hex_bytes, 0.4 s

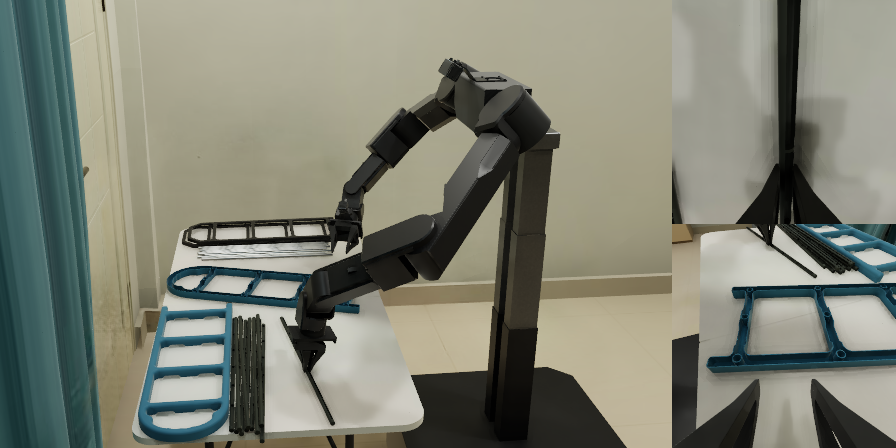R 11 832 2064, -21 45 -87, -97 0 24, 40. L -67 904 1518, -14 99 -3, 95 15 27, 9. Camera 917, 0 34 94, 100 0 0

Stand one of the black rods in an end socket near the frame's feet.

8047FE8048008008009938457C565C7E383C7B2FFF
